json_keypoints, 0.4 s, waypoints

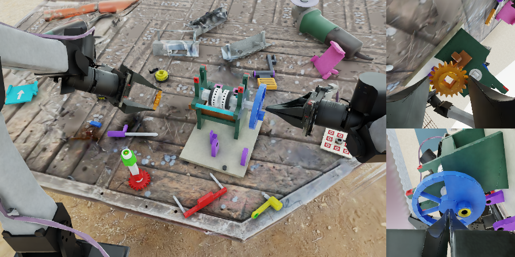R 347 -78 101, 37 92 -11, -37 3 -93, 0. L 372 210 85, 38 -67 -63, 64 -30 71, 50. Camera -82 1 558, 61 15 -78, 15 -99 -8
{"right": {"points": [302.7, -188.7, 115.0, 350.3, -78.2, 110.7, 342.9, -77.5, 92.1]}, "left": {"points": [325.9, 290.9, 161.4, 393.9, 199.5, 110.0, 349.3, 220.7, 60.7]}}

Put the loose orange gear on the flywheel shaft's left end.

{"right": {"points": [302.7, -188.7, 114.9, 350.3, -78.2, 110.7, 343.0, -77.5, 92.1]}, "left": {"points": [373.8, 242.5, 134.7, 404.9, 128.4, 109.9, 388.7, 132.6, 86.8]}}
